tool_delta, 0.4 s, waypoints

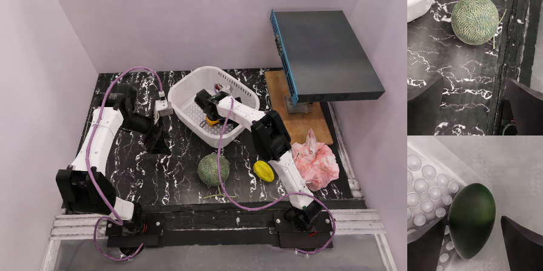R 131 908 610, 54 65 53, 82 -54 -18, 67. L -134 728 396, 81 58 -2, 20 -32 -93, 76. Camera 957, -2 87 50, 100 2 0

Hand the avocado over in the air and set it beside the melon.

R499499502501499499499 L500499500499500499501
